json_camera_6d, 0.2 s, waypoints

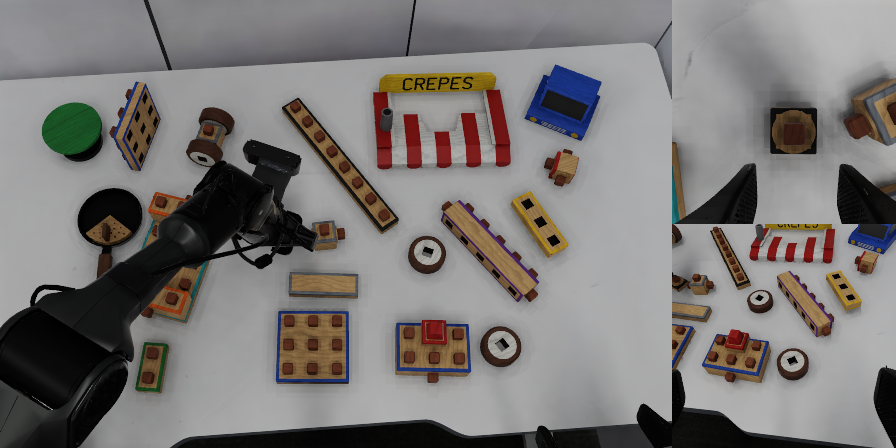R 251 198 680, -22 -56 80, 97 -15 17, 99. L -86 10 958, 9 18 98, 94 32 -15, 41. Camera 940, 0 -40 -92
{"right": {"position": [0.251, 0.198, 0.680], "rotation": [-0.029, -0.817, -0.576, 0.974, -0.152, 0.167], "gripper": 0.099}, "left": {"position": [-0.086, 0.010, 0.958], "rotation": [0.339, -0.931, 0.137, 0.936, 0.319, -0.146], "gripper": 0.041}}

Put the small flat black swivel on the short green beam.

{"right": {"position": [0.251, 0.198, 0.680], "rotation": [-0.029, -0.816, -0.577, 0.974, -0.152, 0.166], "gripper": 0.099}, "left": {"position": [-0.086, 0.010, 0.965], "rotation": [0.337, -0.931, 0.137, 0.937, 0.318, -0.145], "gripper": 0.041}}
